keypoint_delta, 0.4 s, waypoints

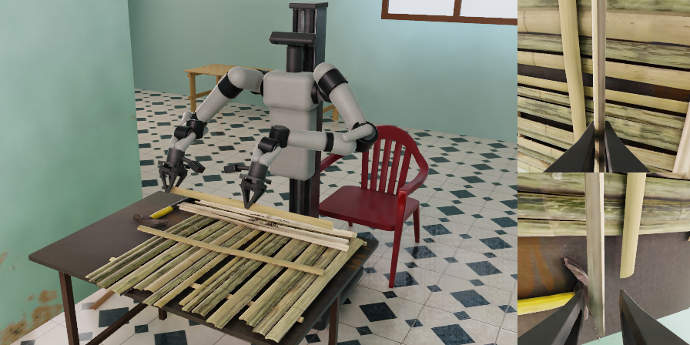R -293 686 1713, -17 93 -32, -44 -36 -82, 28. L -32 683 1579, -27 93 -24, 44 34 83, 7. Camera 831, 0 34 94, 100 0 0

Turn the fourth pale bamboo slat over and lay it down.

R502511504489491478508505513 L502507503492494486498497498
